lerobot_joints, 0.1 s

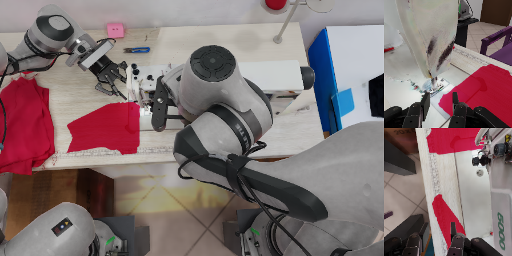R joints 45 -24 -7 -159 0 139 -43, 298 -29 202, 4 10 -99, 99 -15 3, 35. L joints 39 62 -41 -91 -5 94 136, 481 170 47, -63 -64 -44, -71 70 -1, 37. Camera 65 -8 908, 31 -4 -95, -6 -100 2
{"right_j1.pos": 44.8, "right_j2.pos": -24.4, "right_j3.pos": -6.5, "right_j4.pos": -158.6, "right_j5.pos": -0.2, "right_j6.pos": 139.5, "right_j7.pos": -43.1, "right_grip.pos": 40, "left_j1.pos": 39.4, "left_j2.pos": 62.2, "left_j3.pos": -41.3, "left_j4.pos": -90.9, "left_j5.pos": -4.7, "left_j6.pos": 93.6, "left_j7.pos": 136.1, "left_grip.pos": 41}

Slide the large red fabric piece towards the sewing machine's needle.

{"right_j1.pos": 48.8, "right_j2.pos": -15.0, "right_j3.pos": -6.1, "right_j4.pos": -154.0, "right_j5.pos": 1.1, "right_j6.pos": 143.2, "right_j7.pos": -48.9, "right_grip.pos": 35, "left_j1.pos": 31.6, "left_j2.pos": 70.4, "left_j3.pos": -40.3, "left_j4.pos": -76.7, "left_j5.pos": -1.6, "left_j6.pos": 82.1, "left_j7.pos": 136.4, "left_grip.pos": 42}
